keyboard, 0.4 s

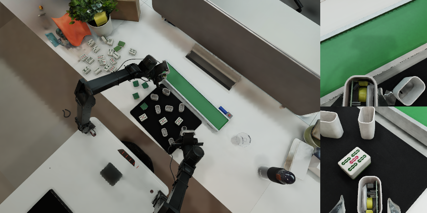R 141 1001 85, -3 58 81, 100 1 3, 43. L 11 954 419, 61 77 18, 28 0 -96, 27. Camera 1071, 0 97 24, 100 0 0

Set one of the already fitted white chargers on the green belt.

L> d17 f17 w63 q2 x11
